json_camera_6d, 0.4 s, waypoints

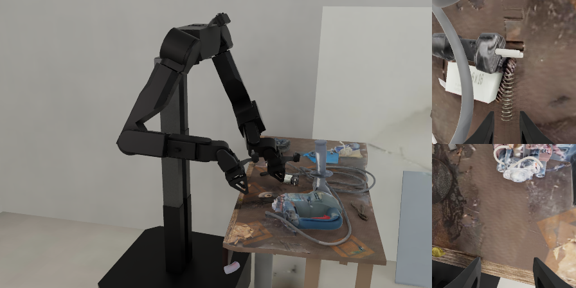R 105 161 1564, 50 81 31, 4 34 -94, 45. L 277 143 1822, 38 76 53, -11 61 -79, 21. Base. Camera 792, 0 -94 -34
{"right": {"position": [0.105, 0.161, 1.564], "rotation": [0.864, -0.484, -0.142, 0.038, 0.343, -0.939], "gripper": 0.045}, "left": {"position": [0.277, 0.143, 1.822], "rotation": [0.919, -0.237, -0.314, -0.112, 0.608, -0.786], "gripper": 0.021}, "base": [0.000, 0.000, 0.000]}

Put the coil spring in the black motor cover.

{"right": {"position": [0.105, 0.161, 1.564], "rotation": [0.863, -0.484, -0.142, 0.038, 0.342, -0.939], "gripper": 0.045}, "left": {"position": [0.279, 0.150, 1.829], "rotation": [0.923, -0.239, -0.301, -0.099, 0.608, -0.788], "gripper": 0.021}, "base": [0.000, 0.000, 0.001]}
